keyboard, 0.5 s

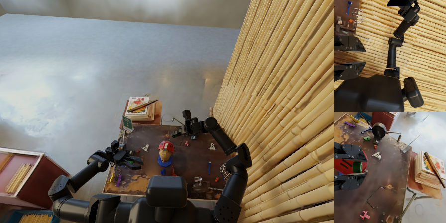R 74 1005 648, -50 83 25, 85 42 31, 29. L -144 948 394, 92 -16 -37, -40 -28 -87, 25. Camera 1261, 2 75 66, 100 -2 0

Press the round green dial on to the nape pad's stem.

R> a13 f42 w40 k5 e20 j3 x29
